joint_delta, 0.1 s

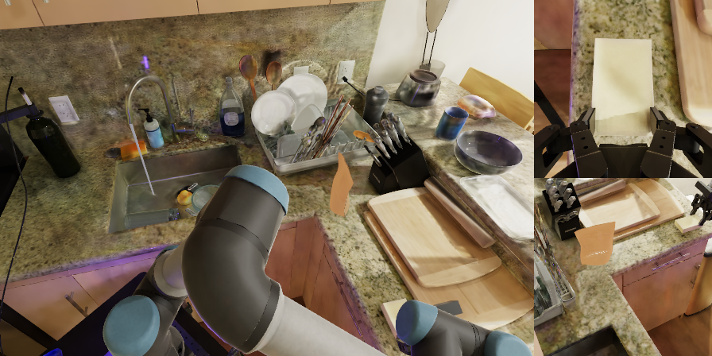R joints -248 -57 86 -105 -69 -124, 435 -494 44, 26 33 -91, 80 -60 1, 56. Camera -5 -387 854, 55 46 -69, 64 -77 0

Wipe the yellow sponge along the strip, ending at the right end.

R500509508485500500460
